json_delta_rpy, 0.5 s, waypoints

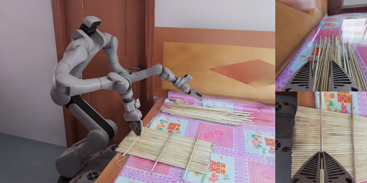R 415 -220 69, 21 17 -96, 98 -4 21, 6. L 699 404 116, 80 22 -55, 20 -97 -10, 59. Base. Camera 880 -1522 847, -32 88 -34, 94 34 0

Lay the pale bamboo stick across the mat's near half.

{"right": {"position": {"x": -6.5, "y": -0.3, "z": -24.2}, "rotation": {"roll": 0.1, "pitch": 0.7, "yaw": -0.2}, "grip": 0.00}, "left": {"position": {"x": -13.5, "y": 83.6, "z": -28.3}, "rotation": {"roll": -5.4, "pitch": 3.0, "yaw": 12.0}, "grip": 0.50}, "base": {"forward": -0.1, "left": 0.0, "turn_left": 0.0}}
